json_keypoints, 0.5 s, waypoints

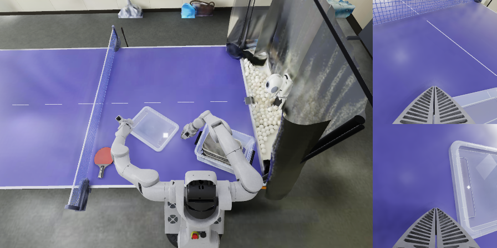R 517 102 48, 3 43 -90, 61 71 36, 0. L 680 585 30, 60 25 -76, 65 -71 29, 0. Camera -145 45 1517, 47 1 -88, 0 -100 -2
{"right": {"points": [513.3, 49.9, 156.0, 510.6, 94.8, 44.3, 522.8, 108.9, 51.4]}, "left": {"points": [607.0, 555.6, 121.1, 686.0, 578.1, 33.1, 673.1, 592.2, 27.4]}}

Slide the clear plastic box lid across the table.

{"right": {"points": [515.2, 48.6, 159.1, 511.5, 92.8, 47.2, 524.1, 106.7, 54.0]}, "left": {"points": [570.9, 550.1, 118.3, 653.4, 558.0, 31.0, 643.3, 574.2, 25.2]}}
